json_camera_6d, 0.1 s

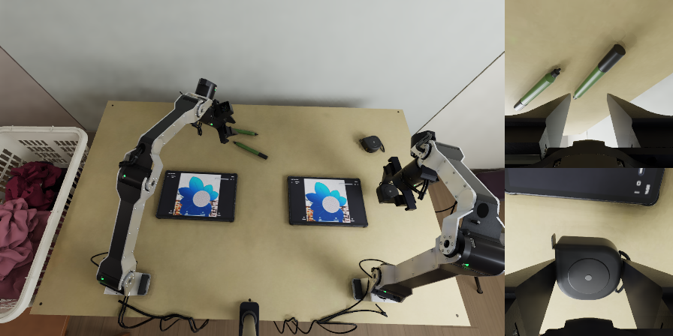R 434 80 787, -3 46 89, -5 -89 46, 60. L -67 -149 903, 56 14 82, -25 -91 33, 47. Camera 792, 2 -44 -90
{"right": {"position": [0.434, 0.080, 0.787], "rotation": [-0.998, 0.034, -0.047, -0.052, -0.888, 0.458], "gripper": 0.060}, "left": {"position": [-0.067, -0.149, 0.903], "rotation": [-0.791, 0.386, 0.474, -0.249, -0.912, 0.326], "gripper": 0.047}}

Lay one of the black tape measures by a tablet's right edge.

{"right": {"position": [0.418, 0.107, 0.800], "rotation": [-0.999, 0.028, -0.036, -0.041, -0.891, 0.451], "gripper": 0.049}, "left": {"position": [-0.067, -0.150, 0.903], "rotation": [-0.791, 0.386, 0.474, -0.250, -0.912, 0.326], "gripper": 0.046}}
